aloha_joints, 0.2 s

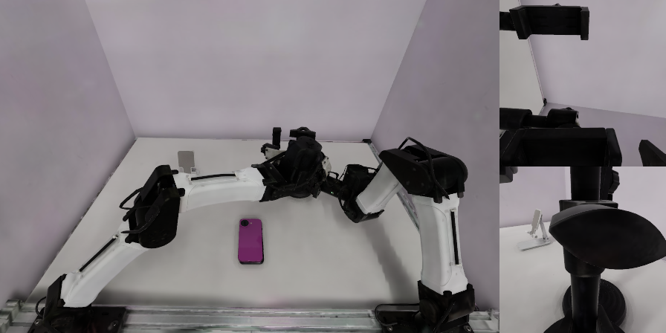R joints 16 127 47 78 -39 -2, 436 -160 104, 57 82 -2, 82 -57 1, 16. L joints -64 144 129 4 -49 -103, 408 -144 243, 96 -25 -12, 13 3 99, 94. Camera -175 8 661, 75 0 -66, 1 -100 1
[-1.110, 2.512, 2.246, 0.063, -0.859, -1.794, 0.99, 0.286, 2.221, 0.821, 1.368, -0.675, -0.041, 0.17]

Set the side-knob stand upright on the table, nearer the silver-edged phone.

[-1.127, 2.452, 2.163, 0.072, -0.871, -1.793, 0.99, 0.287, 2.220, 0.829, 1.383, -0.683, -0.029, 0.00]
